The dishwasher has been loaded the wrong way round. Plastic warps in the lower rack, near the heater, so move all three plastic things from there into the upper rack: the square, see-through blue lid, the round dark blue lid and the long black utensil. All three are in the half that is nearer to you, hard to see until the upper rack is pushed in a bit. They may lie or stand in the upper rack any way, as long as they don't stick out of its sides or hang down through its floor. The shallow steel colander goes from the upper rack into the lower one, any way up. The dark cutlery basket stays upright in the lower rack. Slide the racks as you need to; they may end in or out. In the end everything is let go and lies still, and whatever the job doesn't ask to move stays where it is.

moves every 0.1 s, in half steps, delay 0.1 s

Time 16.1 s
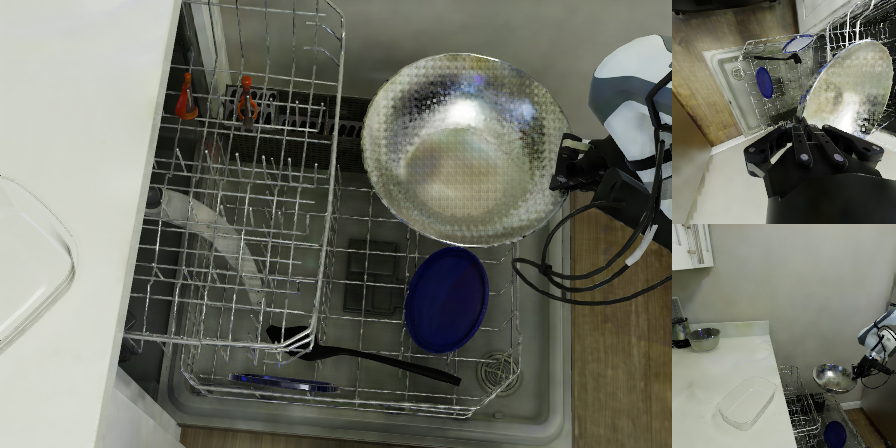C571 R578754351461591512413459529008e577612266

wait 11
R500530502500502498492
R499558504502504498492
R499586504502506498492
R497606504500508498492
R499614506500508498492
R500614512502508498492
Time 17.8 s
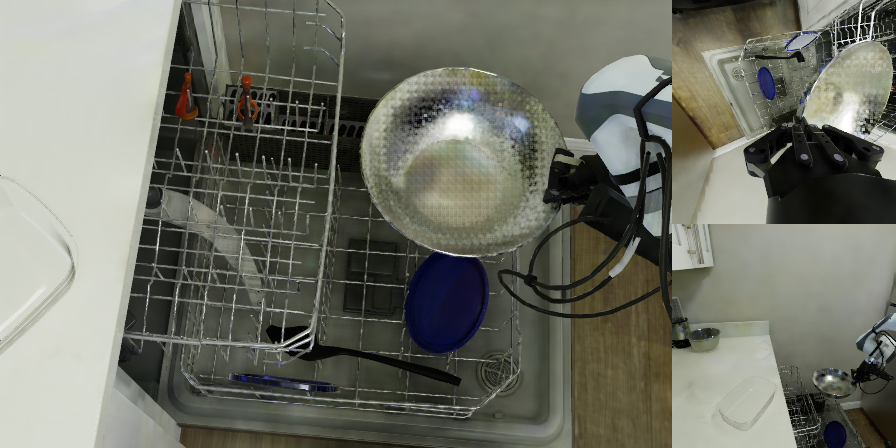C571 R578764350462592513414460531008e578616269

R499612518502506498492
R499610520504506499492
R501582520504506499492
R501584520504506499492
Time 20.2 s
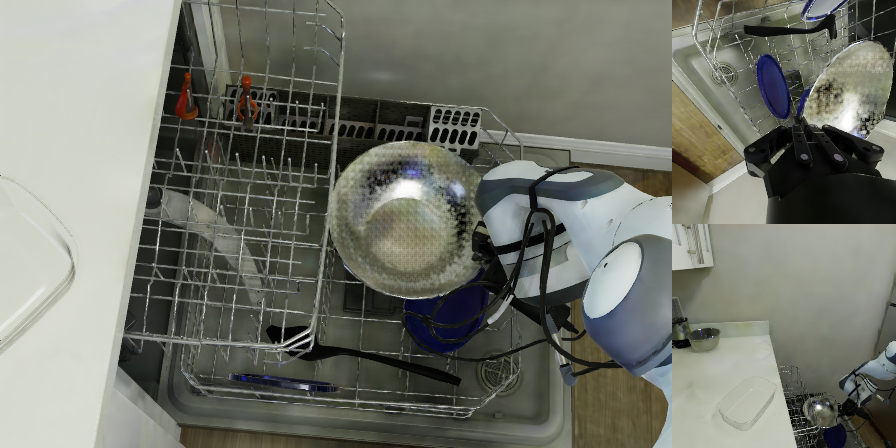C571 R567833353465592518418461541008e582676285

R457574506501504496492
R471560506501506496492
R481554505501506496492
R487548504499504496492
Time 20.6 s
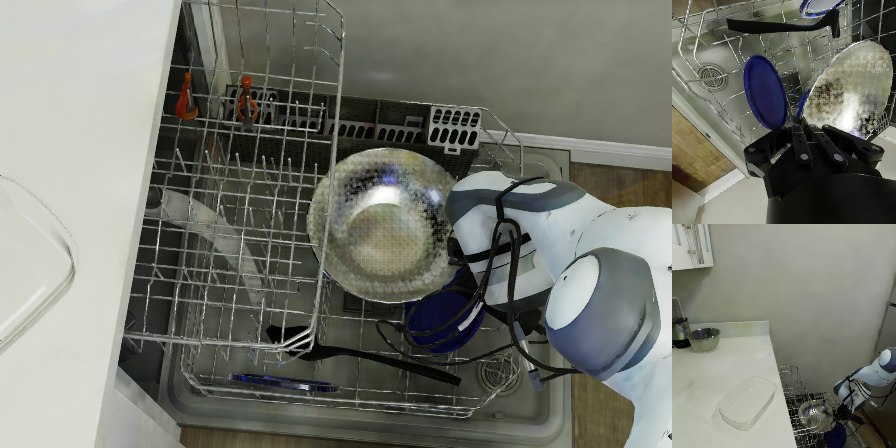C571 R560840353465592519417461540008e577684285

R490544503
R488542500
R488540496
R491534493
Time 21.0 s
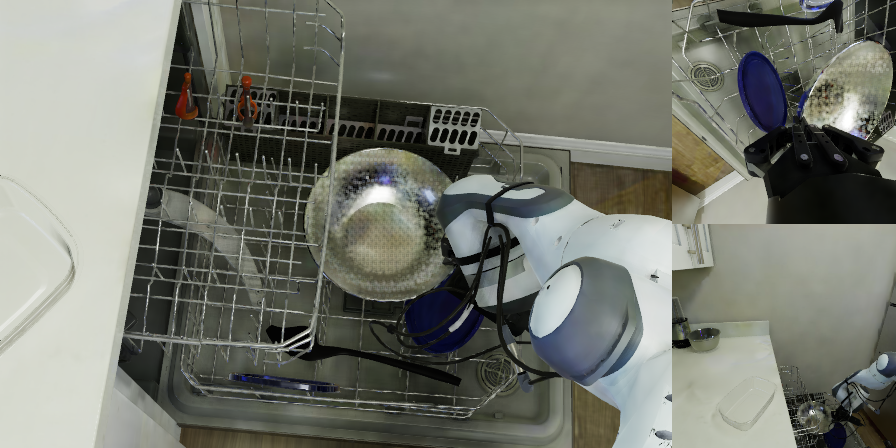C571 R558844355466592520418461541008e575689285

R493534493
R495534491
R495534491
R496530489
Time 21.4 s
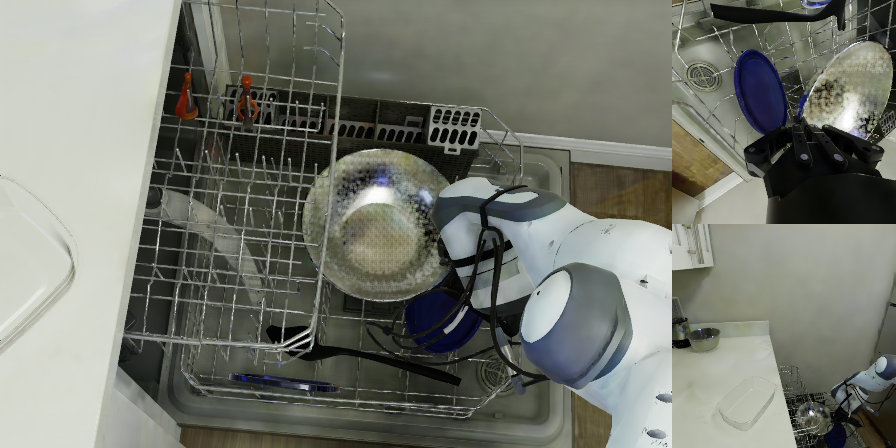C571 R558846355466592520418461541008e574691285

R496526489e474520500
R496522489496500497529e476516500
R496520489496500497529
R494518489496498497528
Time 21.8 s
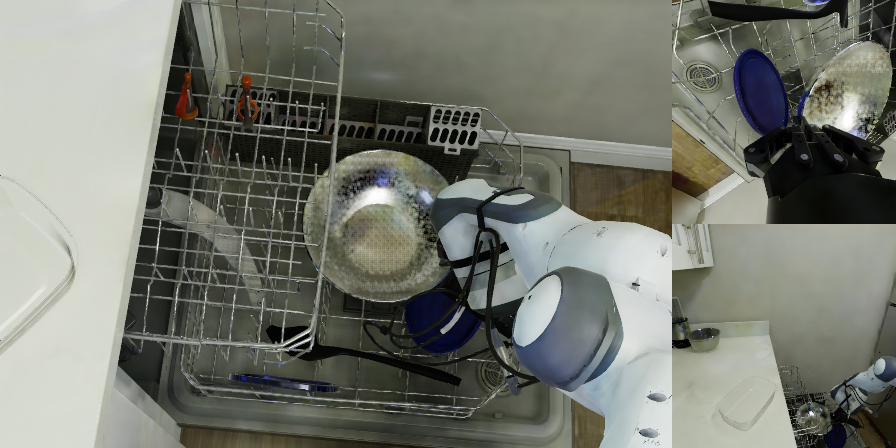C571 R558848355467592521418461543013e572693284

R496518485496496497519
R498518484496496497511
R500516486
R499510492
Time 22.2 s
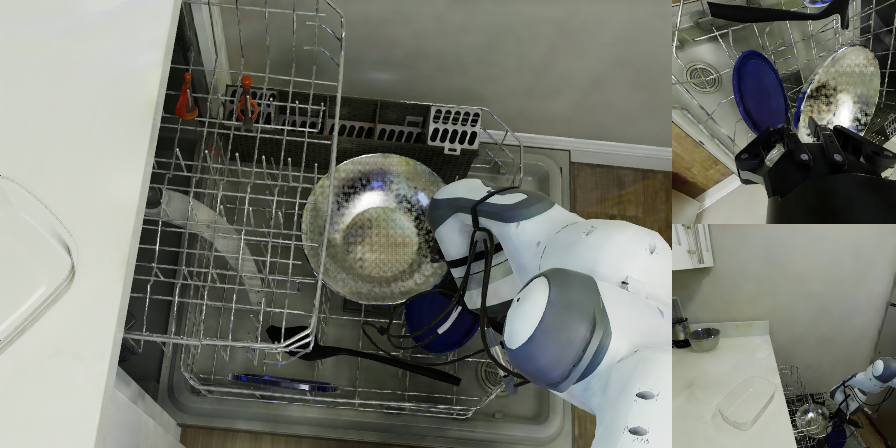C571 R557849355467592519417462542037e570693285

R501506496
hold
hold
hold
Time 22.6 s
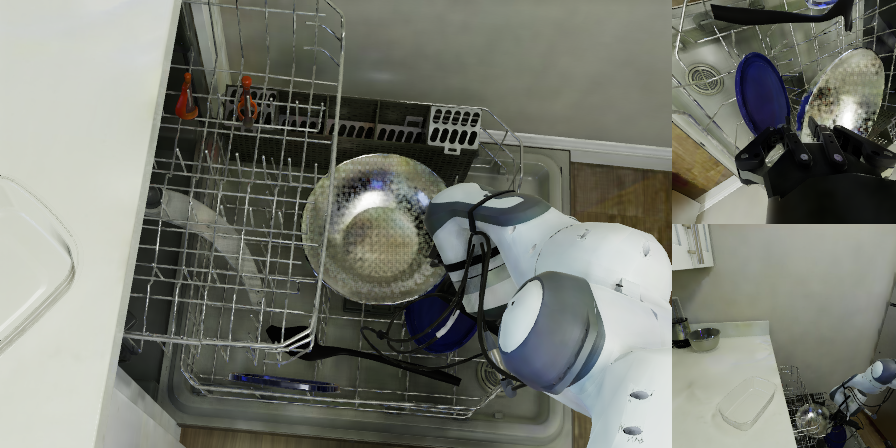C571 R557850354468593519417463542037e570694284

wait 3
R509472493
R518444488
R540412477
R558382464
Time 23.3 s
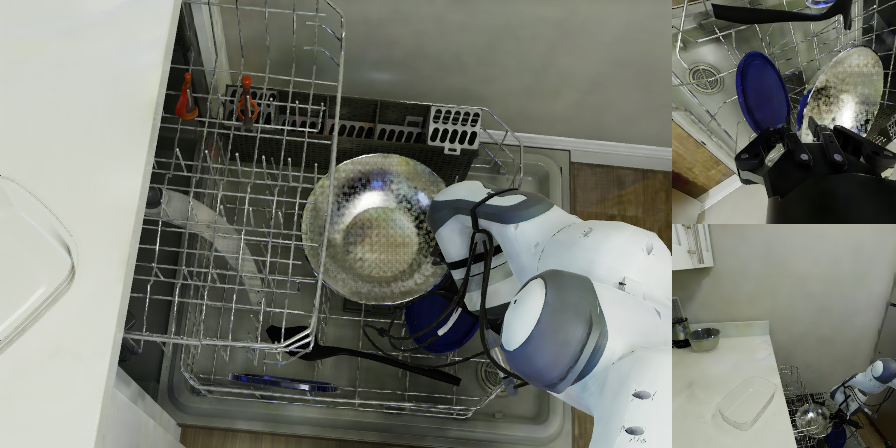C571 R558849354468593519417462542037e570693285

R563398457499482506500
R558422450500466512500
R550458449500456516500
R546486450498456516500
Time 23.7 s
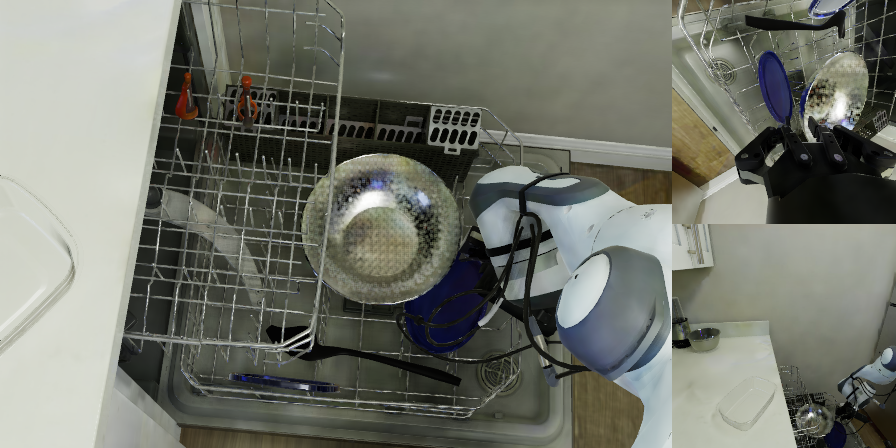C571 R567838353465592519416460538037e579682285

R536500459498462512500
R528506472501468508500
R522510485501472506500
R518514490503476505500
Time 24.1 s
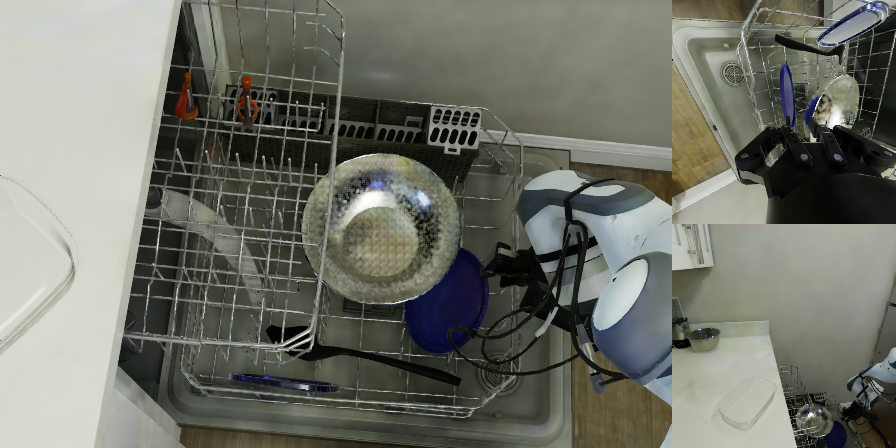C571 R574837346455589510414454521037e586680282

R517516492503480505500
R515514496504484503500
R515514494502486502500
R517512494502486502500
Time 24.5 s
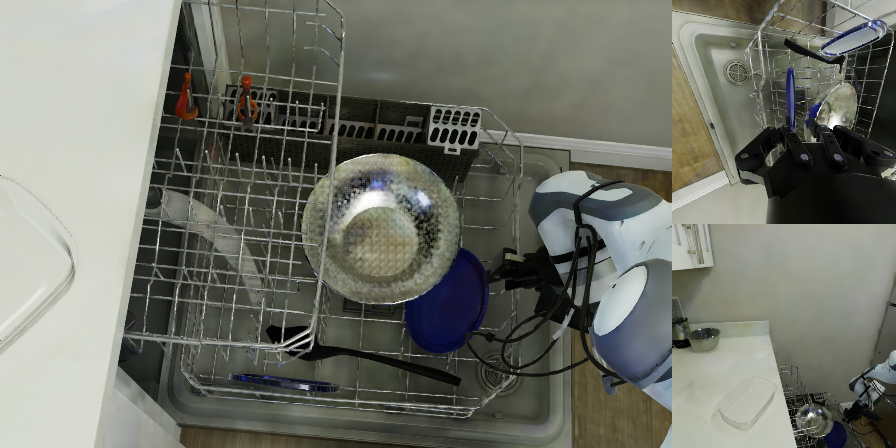C571 R576838345452587506414452514037e587683282

R519512495501484504500
R519512495501486504500
R517510496502488502500
R510510497502492500500
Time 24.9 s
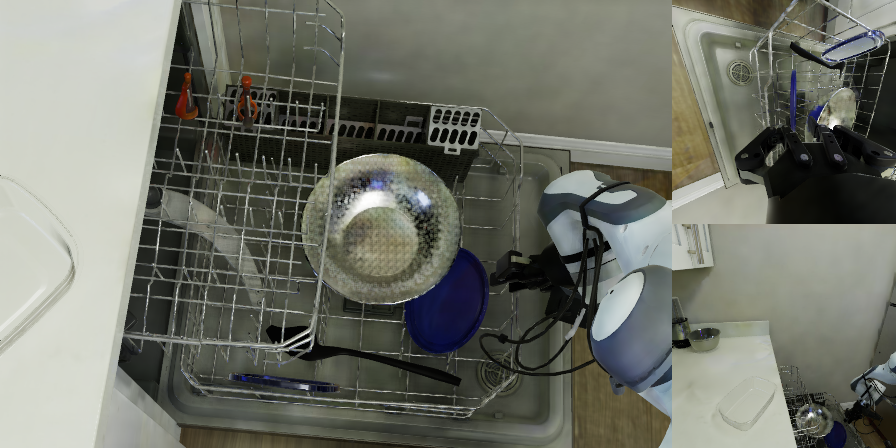C571 R578839344450586503414450509037e587685281

R506508499502494500500
R504506499
R504504499
R504504499
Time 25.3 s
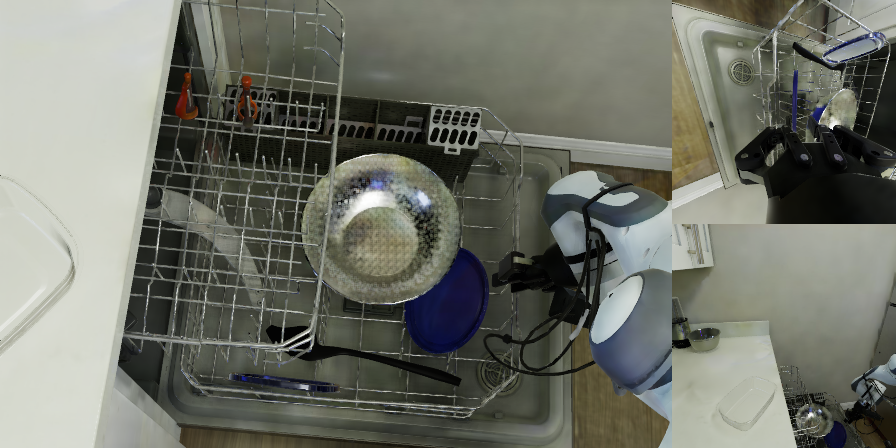C571 R579840344450586503414450508037e587686280

R502502498
hold
hold
hold
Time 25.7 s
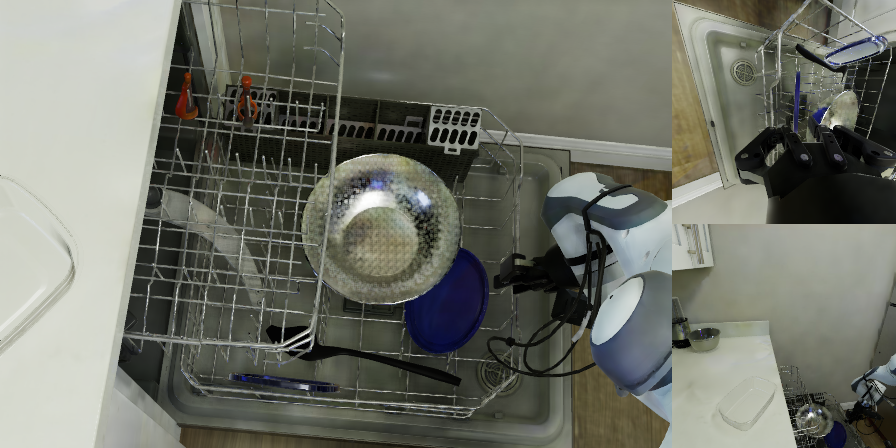C571 R580840343450587502414450506037e588687280

hold
hold
hold
hold
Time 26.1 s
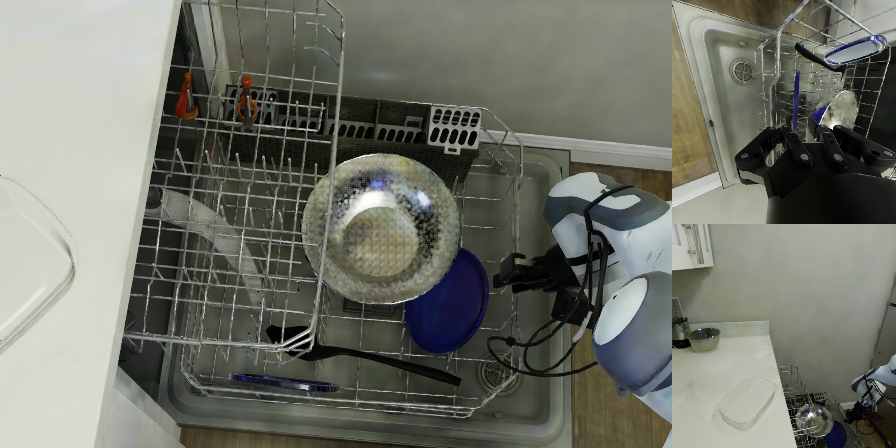C571 R579840344449586502414449506037e588687280

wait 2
R490516499
R480532499
R469548502502500498495
R465562503502500498495
R467562507503500496495
R472560510
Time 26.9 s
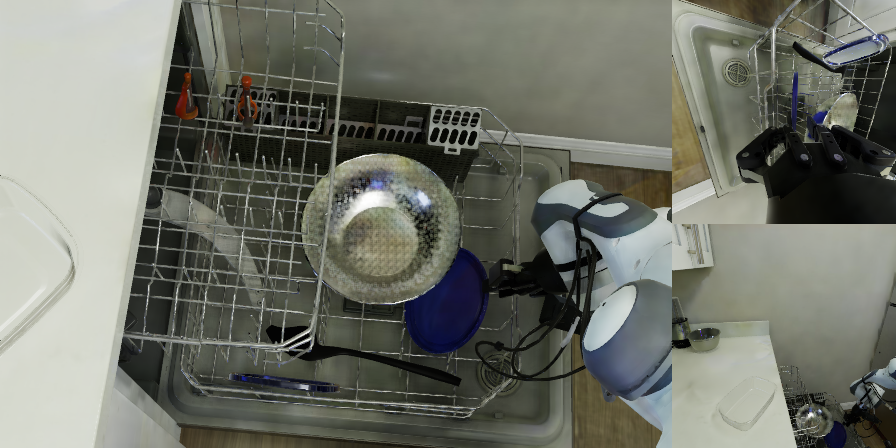C571 R575845343448585502415448506032e586692279

R482548514503500494500
R490536515503502494500
R496524514501502494500
R502516512501502494500
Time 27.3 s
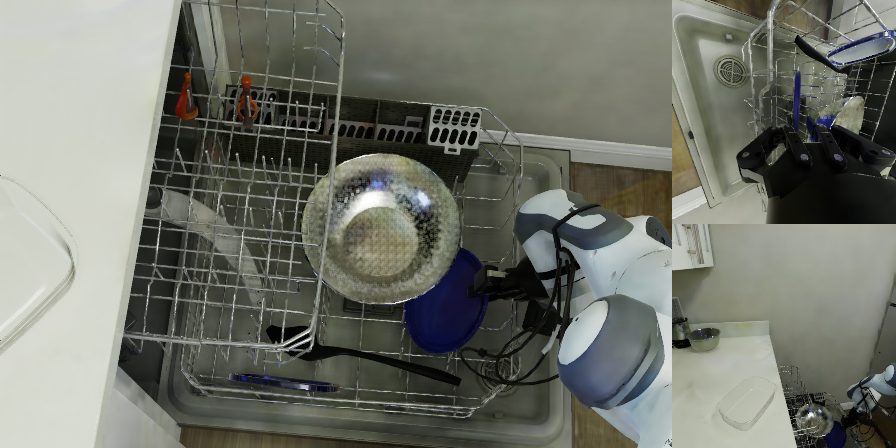C571 R571851343448585503415448505032e583698278

R503510510
R503508508
R501506506e481504507
R499506504e478502509
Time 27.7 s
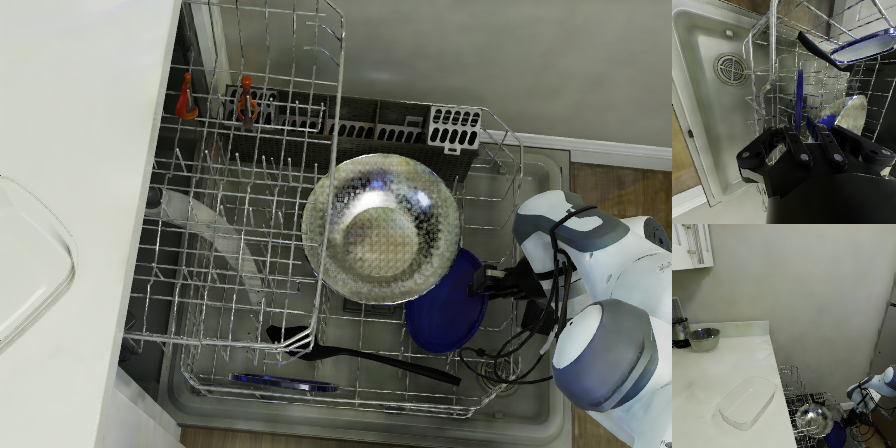C571 R571852344448585503415448504032e582700277

R500506502499502496468
R500504502498500498468
R502502500500500498471
R506502499500502500480
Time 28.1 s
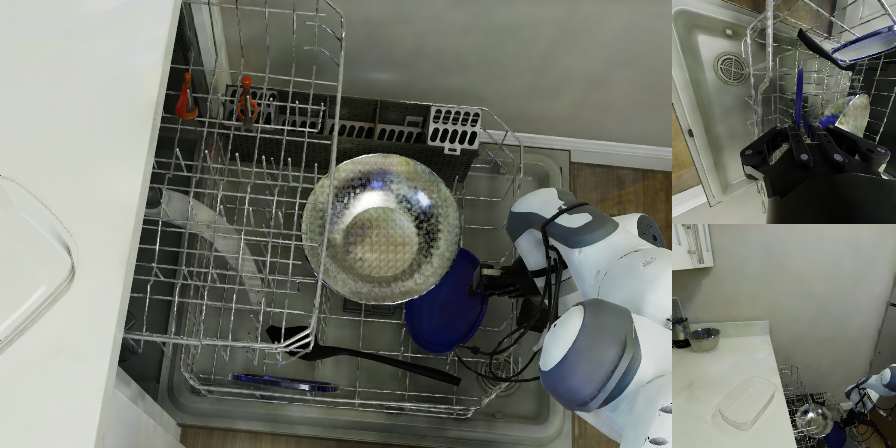C571 R570853344450586503414450505015e580700278

R505502497500502500490
R505502497500500500490
R505502497500500500490
R505502497
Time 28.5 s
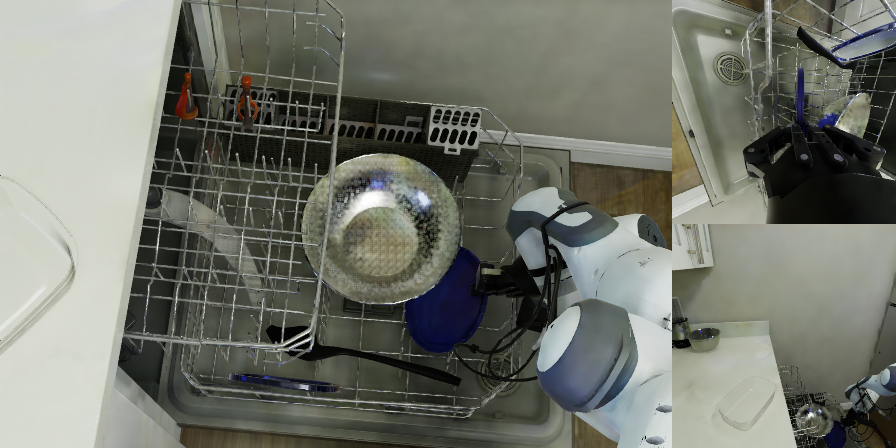C571 R570853345450586504414450506010e579700278

R511478496
R517454496
R529412492
R544376488500502500491e544350533
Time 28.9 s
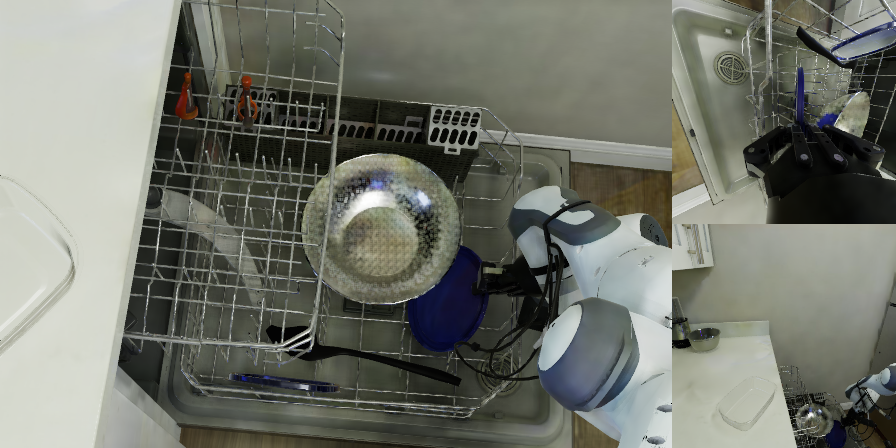C571 R571851345449586504414449506009e580698279

R563346481500506498493e557318526
R548370477498506500493
R545360466498508500493
R536352461496512501493
